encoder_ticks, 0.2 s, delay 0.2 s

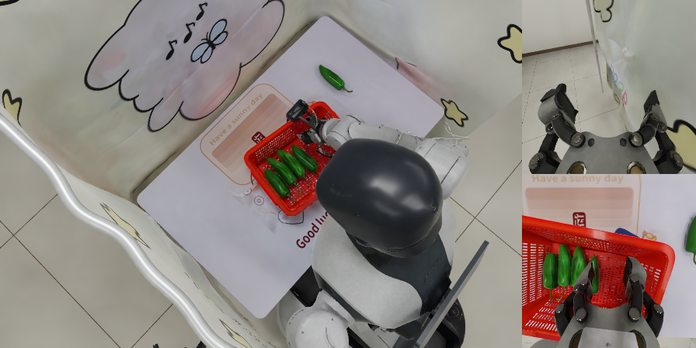R joints -94 -55 79 -129 -69 31 75, 365 -258 116, 55 -2 -84, -4 -100 0, 55. L joints -18 60 24 -124 28 -46 1, 253 440 342, 88 -39 -27, -40 -92 1, 121. Camera 133 265 1608, 16 -20 -97, -78 -62 0
981,1423,2945,575,1259,2406,2901,55,1841,2735,2326,638,2369,1524,2060,121

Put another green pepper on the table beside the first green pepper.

987,1374,2847,633,1201,2441,2868,55,1841,2735,2326,638,2369,1524,2060,121
